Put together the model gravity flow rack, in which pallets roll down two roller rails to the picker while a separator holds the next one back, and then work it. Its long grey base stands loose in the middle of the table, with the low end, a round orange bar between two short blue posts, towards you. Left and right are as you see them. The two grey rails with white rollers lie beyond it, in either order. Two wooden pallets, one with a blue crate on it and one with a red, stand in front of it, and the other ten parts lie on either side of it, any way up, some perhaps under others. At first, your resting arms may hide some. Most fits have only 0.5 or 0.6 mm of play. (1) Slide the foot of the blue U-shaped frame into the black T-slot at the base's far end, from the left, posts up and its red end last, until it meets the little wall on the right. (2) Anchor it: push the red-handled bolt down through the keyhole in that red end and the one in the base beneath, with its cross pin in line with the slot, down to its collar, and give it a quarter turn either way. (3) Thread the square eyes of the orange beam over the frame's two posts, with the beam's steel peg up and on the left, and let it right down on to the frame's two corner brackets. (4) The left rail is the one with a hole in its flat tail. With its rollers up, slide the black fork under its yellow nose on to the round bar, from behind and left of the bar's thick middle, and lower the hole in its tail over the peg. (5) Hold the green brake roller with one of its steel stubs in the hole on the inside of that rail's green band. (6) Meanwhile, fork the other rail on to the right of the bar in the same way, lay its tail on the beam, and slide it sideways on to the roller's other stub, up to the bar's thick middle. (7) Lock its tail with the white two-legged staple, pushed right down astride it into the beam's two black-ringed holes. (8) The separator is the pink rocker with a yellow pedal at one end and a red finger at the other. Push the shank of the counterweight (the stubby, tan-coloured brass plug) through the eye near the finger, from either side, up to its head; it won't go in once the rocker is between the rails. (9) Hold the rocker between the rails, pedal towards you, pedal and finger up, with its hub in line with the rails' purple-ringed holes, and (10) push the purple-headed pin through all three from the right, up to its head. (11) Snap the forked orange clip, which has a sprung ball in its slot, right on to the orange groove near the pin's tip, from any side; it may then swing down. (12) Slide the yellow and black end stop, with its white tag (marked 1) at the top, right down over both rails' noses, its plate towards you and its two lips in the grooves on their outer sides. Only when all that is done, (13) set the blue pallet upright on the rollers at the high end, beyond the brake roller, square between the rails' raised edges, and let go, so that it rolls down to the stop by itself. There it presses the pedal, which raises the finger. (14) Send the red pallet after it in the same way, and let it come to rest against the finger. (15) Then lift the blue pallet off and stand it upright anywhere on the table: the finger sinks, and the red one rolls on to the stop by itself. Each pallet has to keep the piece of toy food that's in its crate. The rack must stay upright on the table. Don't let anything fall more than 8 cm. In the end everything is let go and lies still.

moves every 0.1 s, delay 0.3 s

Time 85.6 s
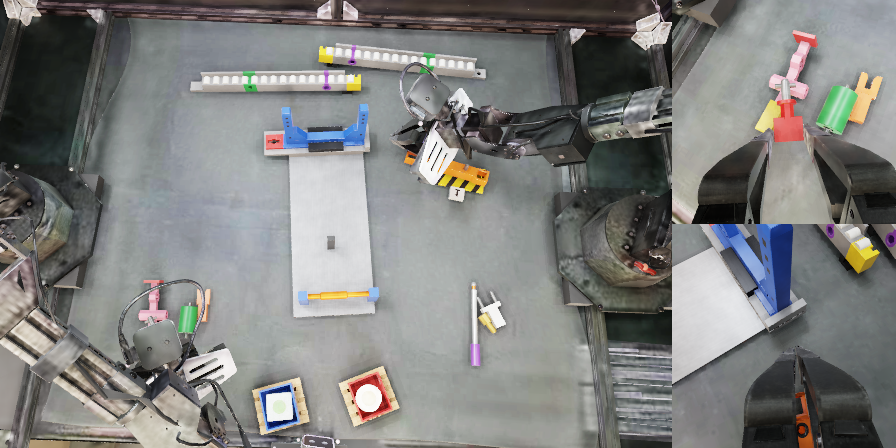C573 R520682341433567533544499590000 L434684258452568556585521547023

L501497499
L501498499
hold
hold
hold
